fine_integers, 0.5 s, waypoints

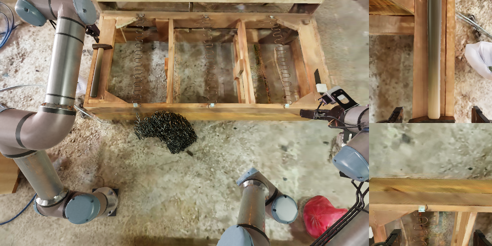R 371 -490 412, 45 2 -89, 0 100 2, 88. L 748 458 346, -1 0 -100, 0 100 0, 87. Camera 137 4 1044, 28 -1 -96, 0 -100 1
37131,-49049,41174,72,26784,248,8755,74835,45802,34576,-13,-31357,-23,8679

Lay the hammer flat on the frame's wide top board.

37131,-49050,41176,73,26784,248,8760,73879,45829,36455,-25,-31353,-19,8748
